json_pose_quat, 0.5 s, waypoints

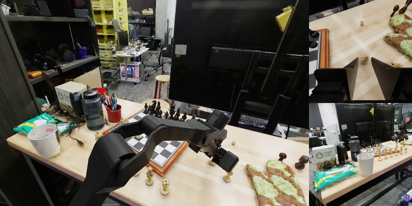R 507 -294 64, 56 -32 -76, -50 -86 0, 32. Camera 13 -218 524, 82 31 -48, 38 -93 4
{"arm": {"position": [0.507, -0.294, 0.064], "rotation": [0.089, 0.907, -0.244, 0.332], "gripper": 0.032}}

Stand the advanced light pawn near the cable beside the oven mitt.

{"arm": {"position": [0.511, -0.207, 0.107], "rotation": [0.063, 0.929, -0.180, 0.318]}}
